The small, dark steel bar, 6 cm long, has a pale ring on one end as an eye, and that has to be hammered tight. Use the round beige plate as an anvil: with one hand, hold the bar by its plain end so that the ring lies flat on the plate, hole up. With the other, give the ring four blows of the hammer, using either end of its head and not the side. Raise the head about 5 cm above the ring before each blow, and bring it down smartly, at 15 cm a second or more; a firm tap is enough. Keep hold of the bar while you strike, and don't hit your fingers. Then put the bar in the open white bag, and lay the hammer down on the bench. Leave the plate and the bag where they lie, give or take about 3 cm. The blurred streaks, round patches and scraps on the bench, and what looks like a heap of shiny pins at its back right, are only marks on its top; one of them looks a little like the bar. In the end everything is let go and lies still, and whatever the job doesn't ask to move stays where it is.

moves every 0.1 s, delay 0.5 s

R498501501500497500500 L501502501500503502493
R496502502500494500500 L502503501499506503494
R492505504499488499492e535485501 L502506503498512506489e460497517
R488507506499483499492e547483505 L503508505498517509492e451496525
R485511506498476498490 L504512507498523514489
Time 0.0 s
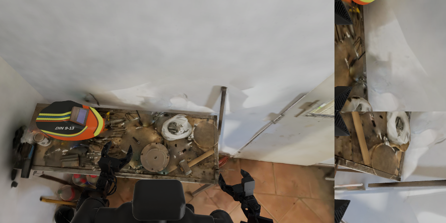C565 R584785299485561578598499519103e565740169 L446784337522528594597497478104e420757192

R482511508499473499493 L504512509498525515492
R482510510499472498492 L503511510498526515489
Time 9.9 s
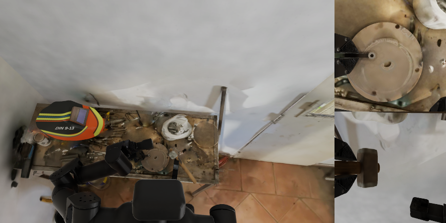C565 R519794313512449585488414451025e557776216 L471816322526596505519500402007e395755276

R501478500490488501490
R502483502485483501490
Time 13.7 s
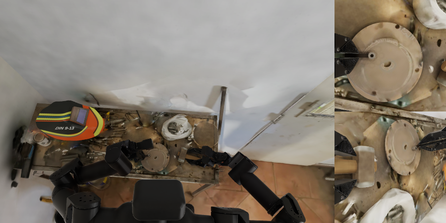C565 R536817323429567523529499596042e618737239 L471816322526596505519500402007e395755276

R503500498
R505500498499500500500
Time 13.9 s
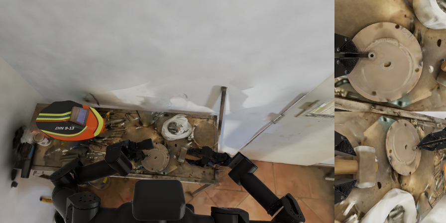C565 R536817323429567523530499595042e618737239 L471816322526596505519500402007e395755276

R506499498
R505499498499500500460
R503500499499500500460
R501500500500500500469
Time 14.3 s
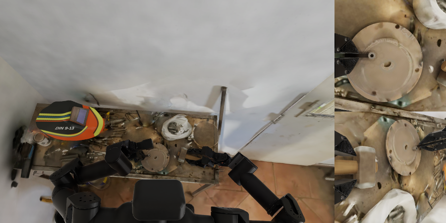C565 R536817323429567523530499596042e618737239 L471816322526596505519500402007e395755276

R501500500500500500476
R501496500500500500476
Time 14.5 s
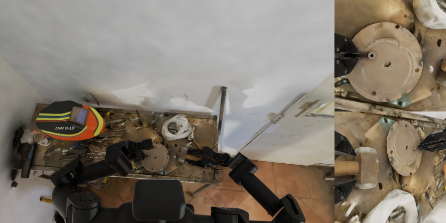C565 R536817322429567522530500595042e619737239 L471816322526596505519500402007e395755276

R501492500500500500476
R500483500499500500490
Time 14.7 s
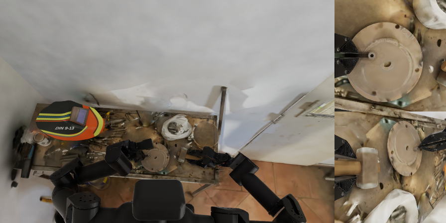C565 R537817322429567522530500595029e619736239 L471816322526596505519500402007e395755276

R497474502499500501490 Le502505496
R488470504496504505490 Le503505495
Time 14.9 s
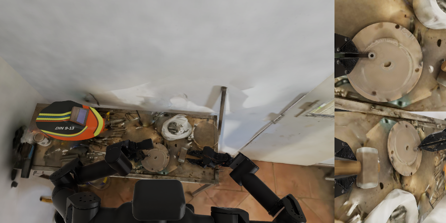C565 R537817322429567522530500595025e619736239 L471816322526596505519500402007e395755276

R482472504491508509490 L501503497
R474477502485511512490
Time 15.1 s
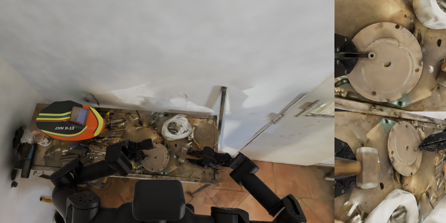C565 R538817322429567522530501595025e619736239 L471816322526596505519500402007e395755276

R468479503481513514490
R464478503481514516490
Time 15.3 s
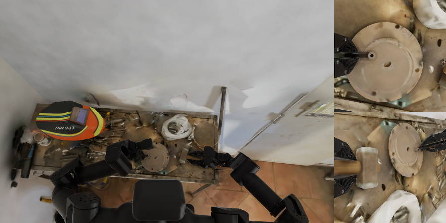C565 R538815320430568520531503595025e620734239 L471815323526596506519500402007e395756276

R465477504481515516490
R467479503480514516490e485526501
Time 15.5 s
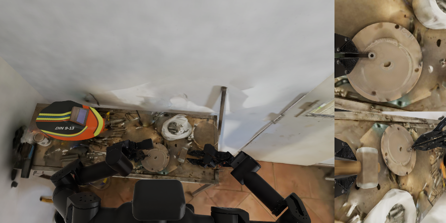C565 R536811320428567520535510593025e620732239 L471816322527596505519500402007e395757275

R468480502480514516490e483528498
R467480503482515519490
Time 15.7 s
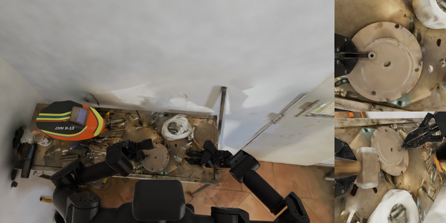C565 R531808319425564517543527586025e620734240 L471816322526596505519500402007e395757275

R468482502484515521490 Le503506494
R468485501485516523490 Le503506494
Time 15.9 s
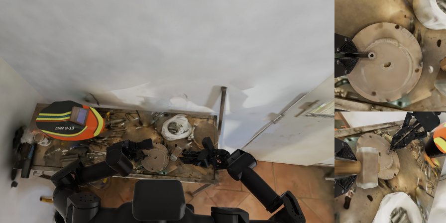C565 R524805319420558516548545575025e617738241 L471816322526596505519500402007e396757275

R468485500486516525490 L501502498
R468485498486516525490
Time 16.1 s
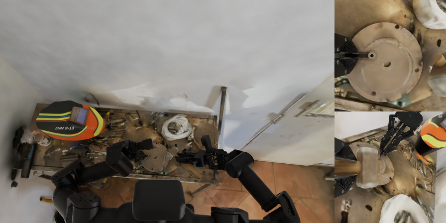C565 R518803318417553516550561561025e615743241 L471816322526596505519500402007e396757275

R469485498486516525490
R470485498487515524490
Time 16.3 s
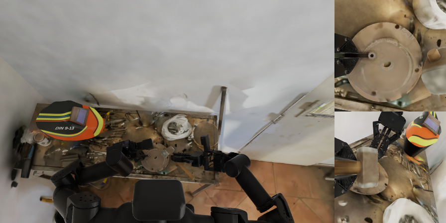C565 R512800318412544519548575547025e611749239 L471816323526596505519500402007e396757275

R471486498487515523490e462523467
R477487497491511517490e468517474 Le503506494
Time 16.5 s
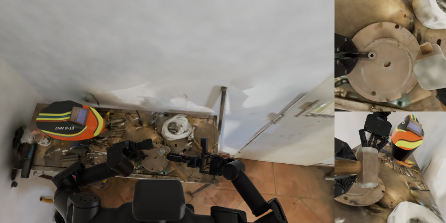C565 R506797319409533525540586532025e607753235 L471816322527596505519500402008e396758274

R485488498494507512490 Le504507493
R493488501498503507490 L501502498
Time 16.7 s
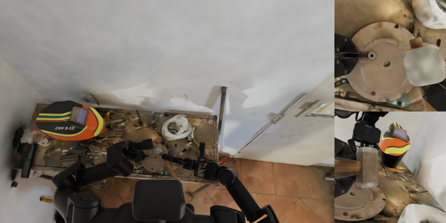C565 R500796318408521534528594518025e603758230 L471816322527596505519500402008e396758274

R496489501501501504490
R498490502502500503490
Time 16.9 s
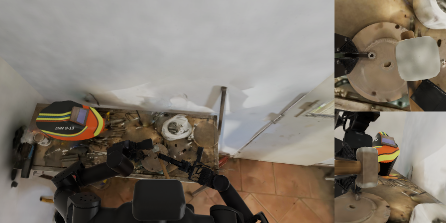C565 R494794318410511542515599506025e597762223 L471816322526596505519500402008e397758274

R498490502502500503490
R498490502
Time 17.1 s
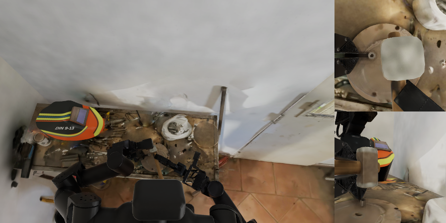C565 R490794317412506548506600499025e591765218 L471816323526596505519500402008e397759273

R498489502
R499491502
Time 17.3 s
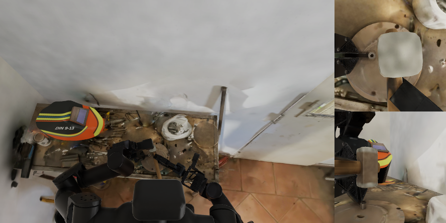C565 R489793317413504549503600497025e589766217 L471816322527596505519500402008e397760273

R499494501
R500497501
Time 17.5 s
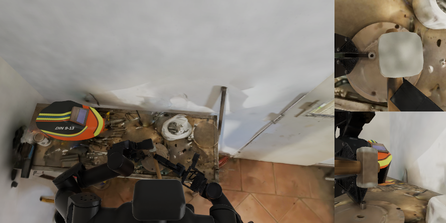C565 R489793317413504550503600497025e589766217 L471816322526596505519500402008e397760272

R500498500
hold
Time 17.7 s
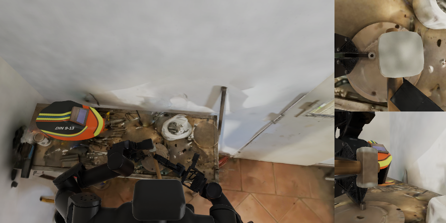C565 R489793317413503550502600497025e589766217 L471816322526596505519500402008e398760272

hold
hold
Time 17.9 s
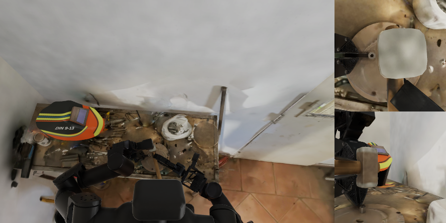C565 R489792317413502550501600498025e589766217 L471816322526596505519500402008e398760272

hold
R491500497
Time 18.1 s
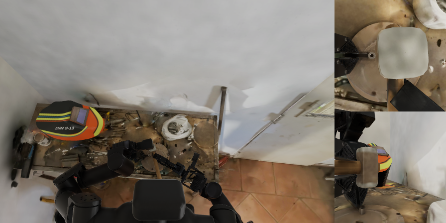C565 R489791317413501550501600498025e589766217 L471816322526596505519500402008e398760272

R482500494
R485510494
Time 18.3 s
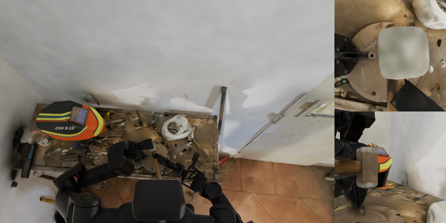C565 R489791317413501550500600498025e589766217 L471816322526596505519500402008e398760272

R494520496
R500546500
R499563500
R499521499
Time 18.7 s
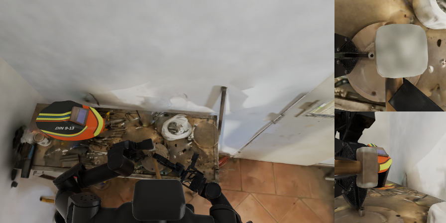C565 R487791317413501550500600499025e588767217 L471816322526596505519500402008e398760272

R499470500
R502459498e504494485
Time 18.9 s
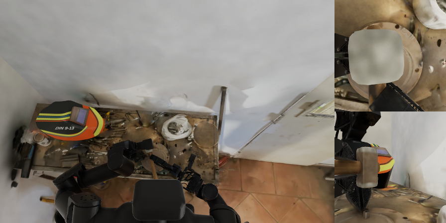C565 R484792316413500549500600499025e586768217 L471816322526596505519500402008e398760272

R500461498e500497487
R501493499
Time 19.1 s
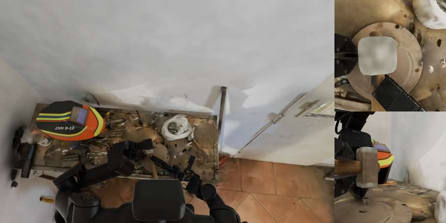C565 R485801316413499550499600500025e584769218 L471816322526596505519500402008e398760272

R500514499
R500546499
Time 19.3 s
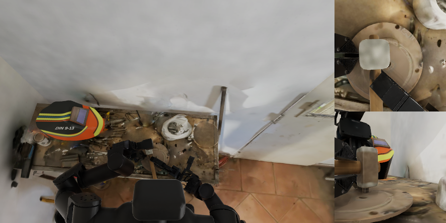C565 R484803316413501550500600498025e583770219 L471816322526596505519500402007e398760272

R499562499
R499521499
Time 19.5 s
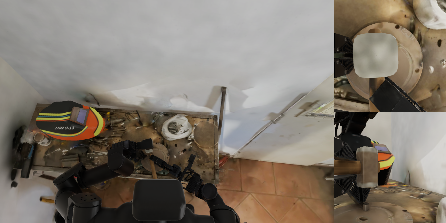C565 R484794316413501549500600499025e584769216 L471816322526596505519500402007e398760272

R499470501
R501459498e503495485
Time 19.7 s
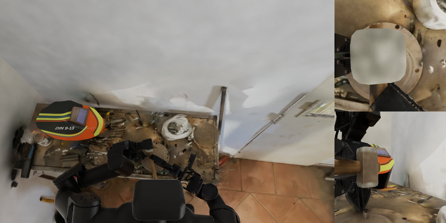C565 R484792316413500550500600499025e584769215 L471816322526596505519500402007e398760272

R500461498e499497488
R501493499
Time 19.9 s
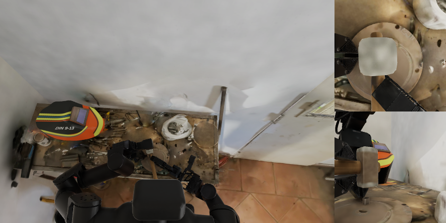C565 R485801316413499550499600500025e582770217 L471816322526596505519500402008e398760272

R501514499
R500546499
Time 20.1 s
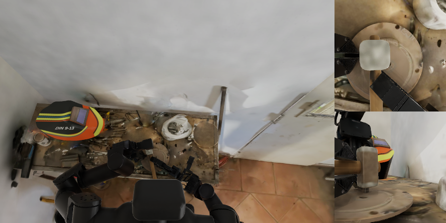C565 R484803316413501550500600498025e581770217 L471816322526596505519500402007e398760272

R499563499
R499520500
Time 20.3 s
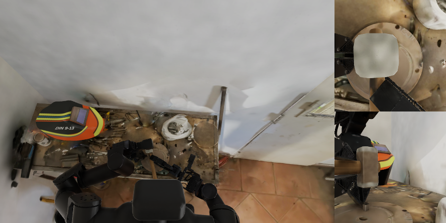C565 R484794316413501549500600499025e582769215 L471816322526596505519500402007e398760272

R499469501
R501459498e502495485
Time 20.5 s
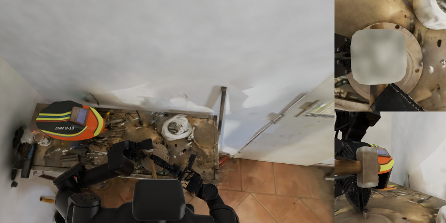C565 R485792316413500550500600499025e581769214 L471816322526596505519500402007e398760272

R500462498e498497488
R501493499
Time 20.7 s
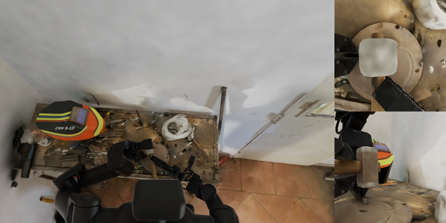C565 R485802316413499550499600500026e580770216 L471816322526596505519500402008e398760272

R500513499
R499546499
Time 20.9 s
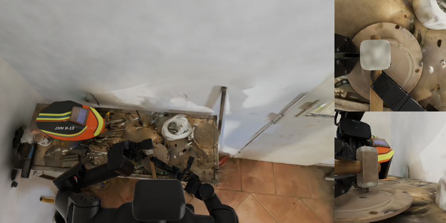C565 R484803316413501550500600498026e579771216 L471816322526596505519500402007e398760272

R499563499
R499520500
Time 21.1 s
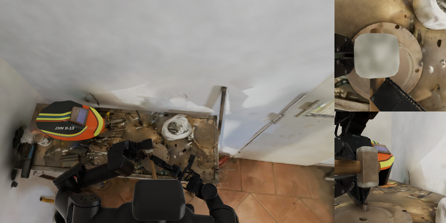C565 R484794316413501549500600499026e580770214 L471816322526596505519500402007e398760272

R499470500
R501459498
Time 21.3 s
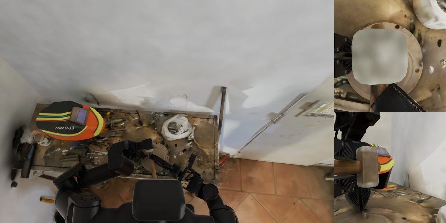C565 R485792316413500550500600499026e579770213 L471816322526596505519500402007e398760272

R500462498e499497489
R500484497e496499492
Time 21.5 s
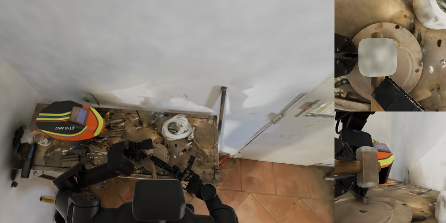C565 R485802316413499550499600500026e578771215 L471816322526596505519500402008e398760272

R500495499
R500502500
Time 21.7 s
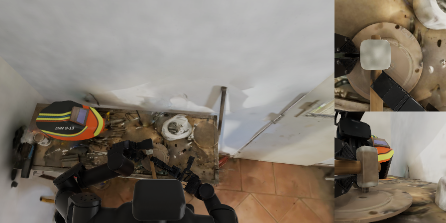C565 R484803316413501550500600498026e577772215 L471816322526596505519500402008e398760272

R500502499
R500502499
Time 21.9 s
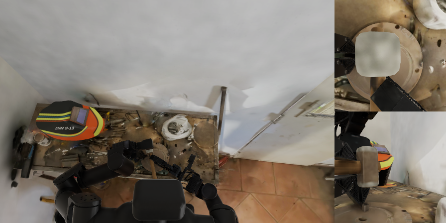C565 R484793316413501550500600499026e578771213 L471816322526596505519500402007e398760272

hold
hold
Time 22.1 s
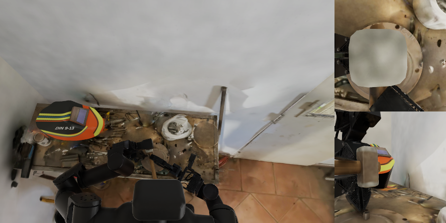C565 R484790316413500550500600499026e578770212 L471816322526596505519500402007e398760272

R503502500501499497490
R507503500502498494490
R517504502506497488490 L500499500
R524505504510495483490 L500497500
R530507505512494479490 L502492503
R532507506513494478490 L504486507501501500493e505498509
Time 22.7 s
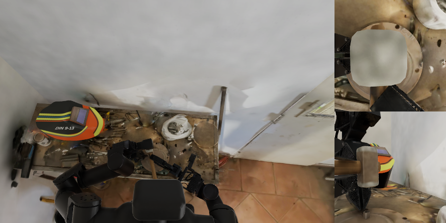C565 R484791316413501549501600499026e578770212 L471816322526596505519500402007e398760272

R534506506513494477490 L514480518502504500493e512494522
R534506505513494477490 L524479524501506500493
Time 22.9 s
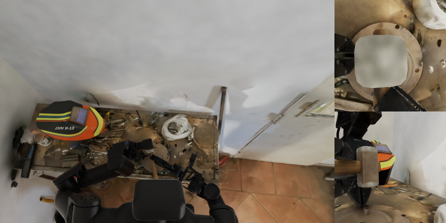C565 R486792315412505548506600500026e580769212 L471816322526596505519500402007e398760272

R534506506513494477490 L530473534502507500493
R534507506513494477490 L533472539502508500493
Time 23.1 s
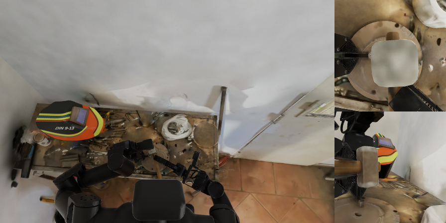C565 R491794316412513545519598508026e585767214 L472815322526596504519499402007e398760273

R534506507513494477490 L536476541502506500493
R534506507513493477490 L537480541502504500493
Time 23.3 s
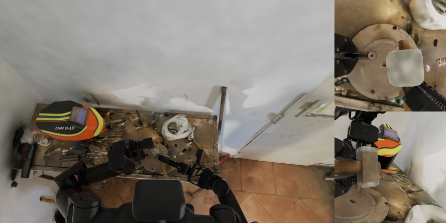C565 R498796316412523542533593518026e592765217 L473813323526596504518499402007e399759276

R535506507513493477490e518482505 L539487540502503499493
R535505507513494477490e516482503 L540492540e539484526
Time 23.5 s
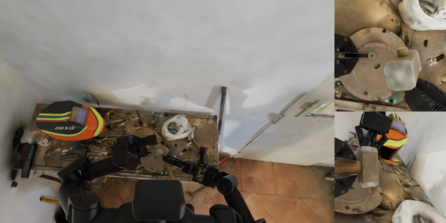C565 R504798317415534541547584528026e597761219 L478809327526596502513498401007e403757282

R534504507513494477490 L540496540e541482524
R534506506513494477490 L539494542
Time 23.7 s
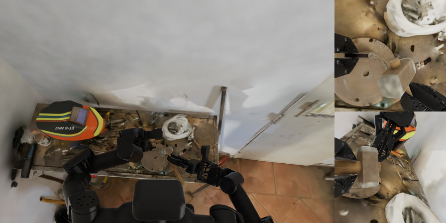C565 R511800318419543540558572538026e602757220 L484804334526596501507499400007e409754290

R533508506513494478490 L536498537
R531508506512495479490 L534501533
